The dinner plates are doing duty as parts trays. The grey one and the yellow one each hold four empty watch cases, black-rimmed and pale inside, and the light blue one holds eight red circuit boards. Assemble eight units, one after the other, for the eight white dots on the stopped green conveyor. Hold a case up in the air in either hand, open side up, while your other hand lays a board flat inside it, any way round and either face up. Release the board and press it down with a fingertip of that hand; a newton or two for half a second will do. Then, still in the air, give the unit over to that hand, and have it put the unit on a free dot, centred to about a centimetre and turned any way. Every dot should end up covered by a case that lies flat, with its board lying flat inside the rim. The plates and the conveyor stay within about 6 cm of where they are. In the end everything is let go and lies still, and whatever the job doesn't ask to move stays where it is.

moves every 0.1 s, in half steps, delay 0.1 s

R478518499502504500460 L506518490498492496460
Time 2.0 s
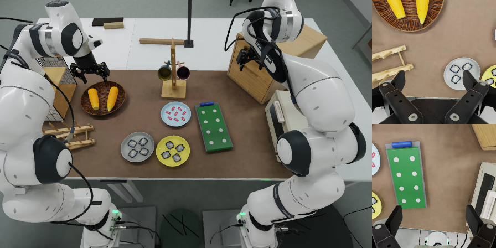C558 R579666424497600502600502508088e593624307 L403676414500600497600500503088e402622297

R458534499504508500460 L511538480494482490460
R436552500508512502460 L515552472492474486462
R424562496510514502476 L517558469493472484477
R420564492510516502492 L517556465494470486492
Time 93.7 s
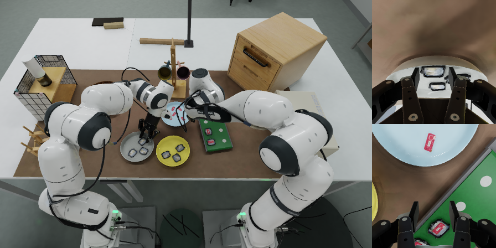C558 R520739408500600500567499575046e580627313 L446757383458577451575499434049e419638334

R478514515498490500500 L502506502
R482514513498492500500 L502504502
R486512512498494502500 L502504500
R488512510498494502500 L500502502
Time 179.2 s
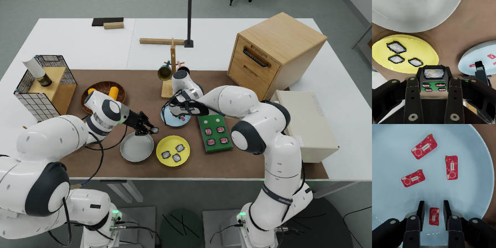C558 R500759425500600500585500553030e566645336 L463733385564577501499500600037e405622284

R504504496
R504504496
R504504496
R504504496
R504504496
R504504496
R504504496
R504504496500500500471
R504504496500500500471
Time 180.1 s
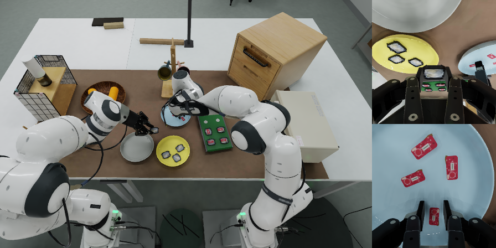C558 R500759425500600500585500553029e566645336 L463733385564577501499500600037e405622283

R504504496500500500472
R502506492498500500488
R502504492498500500488 L502498504
R502504492498500500488 L502498504
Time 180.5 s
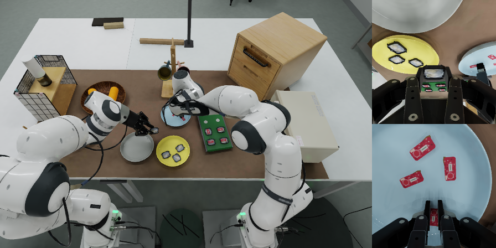C558 R501759425500600500585500553013e566645336 L463733385564577501499500600037e405622284

R502504492 L502498504
R502504492
R502504492
R502504492
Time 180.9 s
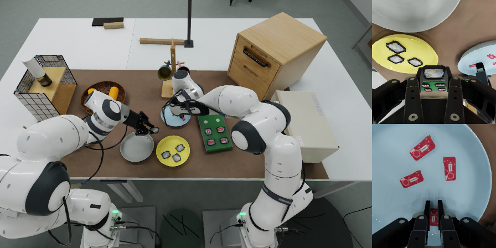C558 R501759425500600500585500553013e566645336 L463733386564577501499500600037e405622284

R502506492
R502506492
R502486492498504500490
R502468492498508500490
R498440486498524500490
R497414482498538500490
R491392470498548500490
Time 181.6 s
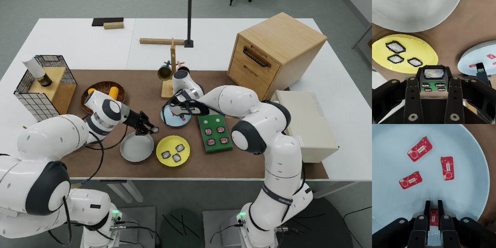C558 R501757425500600501589500545013e567644335 L463733386564576501499500600037e405622284

R483380459498554500490
R476382447496556500490
R474390441496556500490
R472400435496556500490
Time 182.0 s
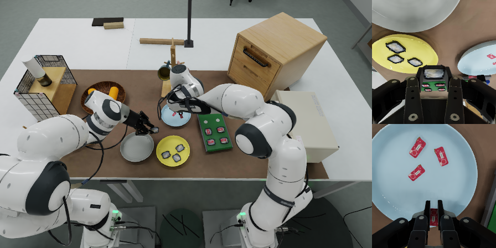C558 R498745422500600501597500523013e568640330 L463733386564576501499500600037e405622284

R472408431496558500490
R482430445496588500490
R493450460496618500490
R503466474496640502490
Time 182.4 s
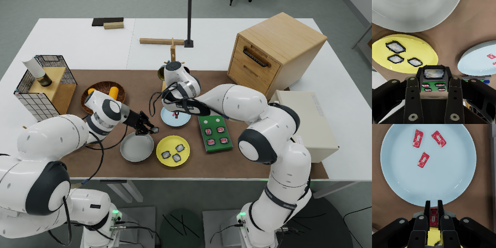C558 R494736415500600502599500486013e568636325 L463733386564576501499500600037e405622284

R507476480496652502490
R493462462496626502490
R478448441496596502490
R462438421496574502490
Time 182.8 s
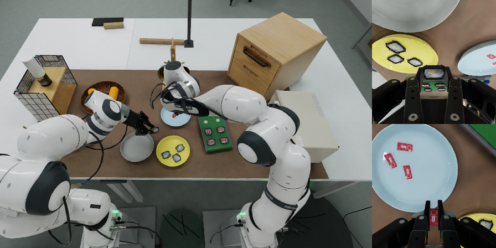C558 R493735414501600502568501427013e566636323 L463733386564576501499500600037e405622284

R459432409494564502490
R459436407494560502490
R459442407494558502490
R457452409494558502490
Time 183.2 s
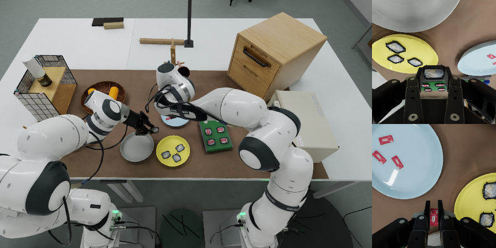C558 R486730404501600502539502408013e566634319 L463733386564576501499500600037e405622284

R455458409494558502490
R451468414494554502490
R452474422494546502490
R462478439494534502490
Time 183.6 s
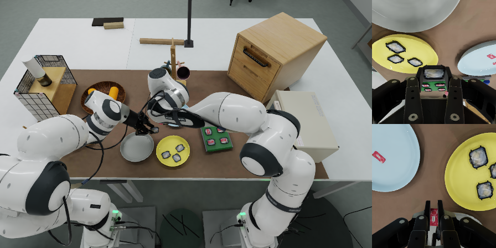C558 R477728392501600502509502400013e565633315 L463733386564576501499500600037e405622284

R465484455494520502490
R467488467496512502490
R473490475496506502490
R477488481496502504490
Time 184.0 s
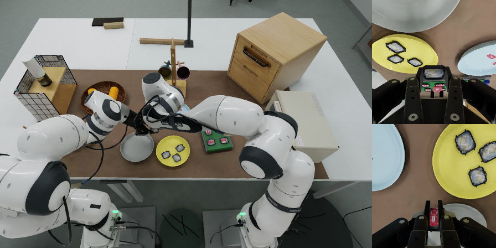C558 R474728388502600502501502400013e563633314 L463733386564576501499500600037e405622284

R480484487
R482482491
R484480492
R484480492
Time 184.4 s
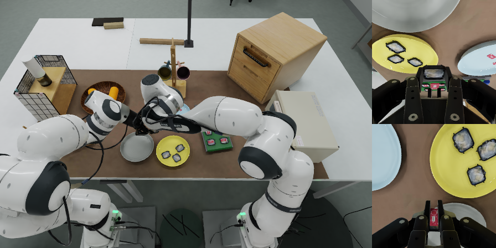C558 R473729387502600501501501400013e563633314 L463733386564576501499500600037e405622284

R486480492
R484490496
R486500496
R490510498
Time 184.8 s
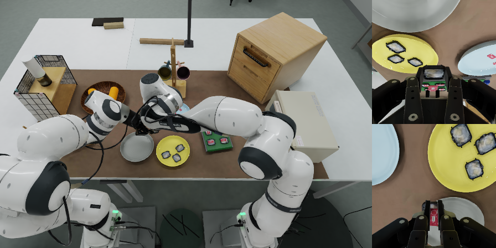C558 R471727386499600501501501400013e562633314 L463733386564576500499500600037e405622284

R490516500
R490522504
R492524506
R492524506
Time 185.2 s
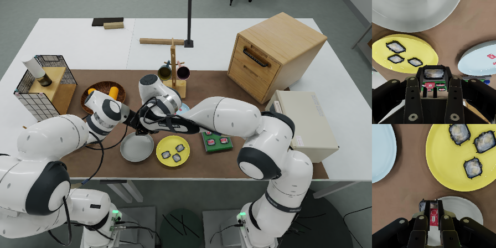C558 R470729385500600500501500400013e562633314 L463733386564576500499500600037e405622284

R494518506
R494512506
R496506506
R496504506
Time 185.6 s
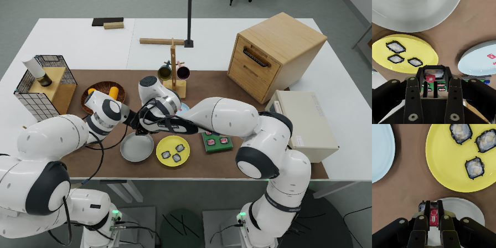C558 R469731385500600500501500400013e561634315 L463733386564576500499500600037e405622284

R496504506
R496504504
R498504504
R498504504
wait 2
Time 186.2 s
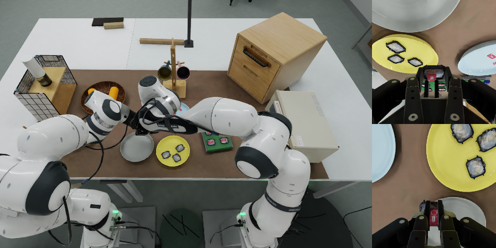C558 R469731386500600500501500400013e561634315 L463733386564576500499500600037e405622284

hold
hold
hold
R500498498500500500540
R502498498500500500540
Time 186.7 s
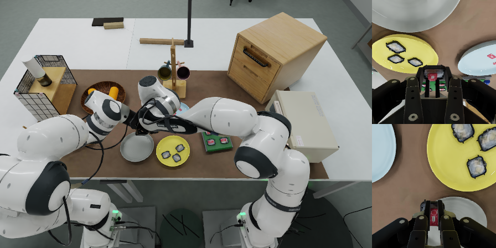C558 R469732386500600500501500400013e560635315 L463733386564576500499500600037e405622284

R502500498500500500540
R502500500500500500528
R502500500500500500515
hold
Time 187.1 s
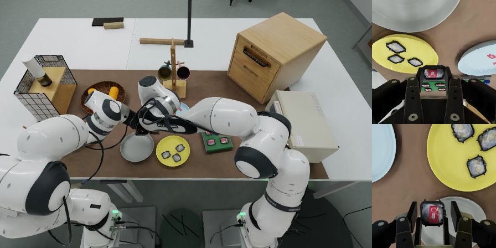C558 R469732386500600500501500400053e560635315 L463733386564576500499500600037e405622284

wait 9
R507498518
R513496536
R509494546
R502492552
